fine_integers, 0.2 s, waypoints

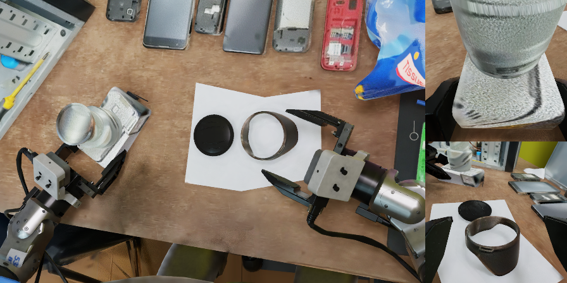R 201 -86 76, 40 91 -11, 91 -39 12, 81. L 205 206 18, 78 -52 -34, -55 -84 0, 67. Camera 162 -197 709, 6 31 -95, 2 -95 -31
20084,-8581,7574,-15673,-11656,-15162,8069,20533,20637,1767,22391,-6690,15635,6747

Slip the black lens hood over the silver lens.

20427,-7803,6363,-15680,-11648,-15168,8180,20485,20657,2272,22311,-6795,15622,5028
